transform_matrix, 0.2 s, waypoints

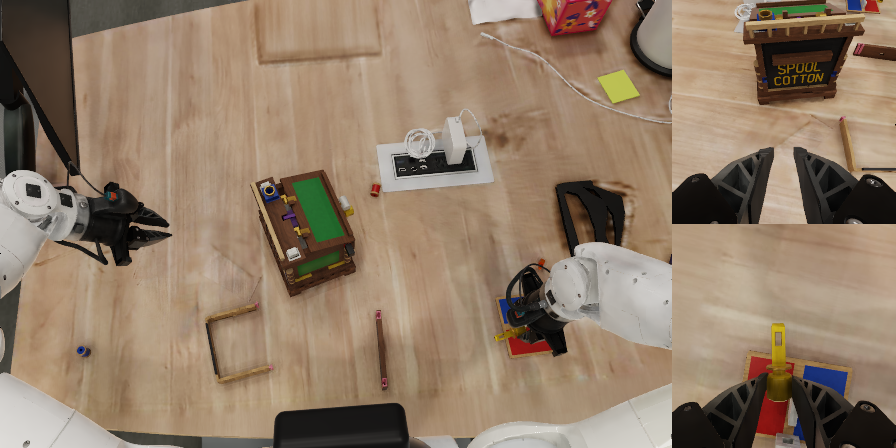R 269 -352 65, -6 17 -98, 98 21 -2, 19. L 457 289 190, 13 -63 -76, -98 -20 0, 17. Camera 16 -1 1169, 40 -2 -91, -7 -100 -1
right matrix: -0.200 0.978 -0.055 0.269 0.963 0.206 0.172 -0.352 0.180 -0.019 -0.984 0.065; gripper: 0.019
left matrix: 0.154 -0.979 0.135 0.457 -0.745 -0.204 -0.635 0.289 0.649 -0.003 -0.761 0.190; gripper: 0.017

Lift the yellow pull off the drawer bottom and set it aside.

right matrix: -0.041 0.999 -0.016 0.266 0.981 0.043 0.188 -0.298 0.188 -0.008 -0.982 0.055; gripper: 0.000
left matrix: 0.154 -0.979 0.135 0.457 -0.745 -0.204 -0.635 0.290 0.649 -0.003 -0.761 0.190
